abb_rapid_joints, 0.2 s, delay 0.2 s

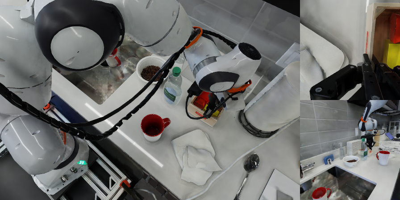R joints -6 27 -26 -116 8 134 48, 470 -313 72, -16 -2 -99, 98 8 -16, 6. Camera 82 -335 822, 34 29 -90, 66 -75 1
MoveAbsJ [-6.2,27.1,-26.4,-116.5,8.0,133.6,48.3], vmax, fine, tool0;
g_MoveTo 5.7;

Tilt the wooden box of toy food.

MoveAbsJ [-9.9,23.6,-22.8,-124.2,15.2,144.8,41.1], vmax, fine, tool0;
g_MoveTo 0.0;
